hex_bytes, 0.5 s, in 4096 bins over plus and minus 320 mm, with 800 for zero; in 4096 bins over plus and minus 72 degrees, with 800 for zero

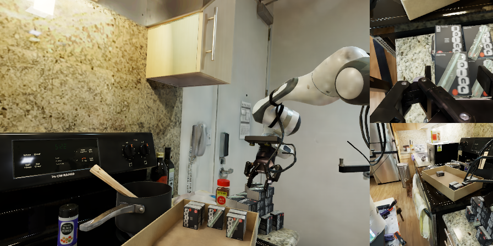R 282 227 841, -38 81 -45, -70 7 71, 64. Camera 325, 0 0 100, 100 -5 0

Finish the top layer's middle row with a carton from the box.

9277AE78781B7197E947A
